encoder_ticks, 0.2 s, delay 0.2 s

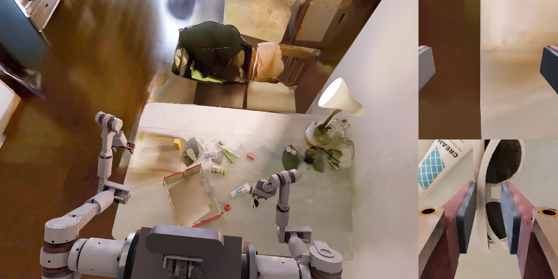R joints 123 -84 -98 -120 20 145 36, 322 -258 105, 8 3 -100, -25 -97 -5, 19. L joints -120 -87 101 -114 -13 142 -19, 468 412 144, -1 1 -100, 2 -100 -1, 78. Camera 13 -46 1262, 45 3 -89, 9 -100 1
3449,1092,930,688,2274,3701,2456,19,688,1061,3198,754,1904,3666,1827,78

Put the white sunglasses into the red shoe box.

3526,1036,854,695,2263,3694,2442,7,688,1061,3198,754,1904,3666,1827,78
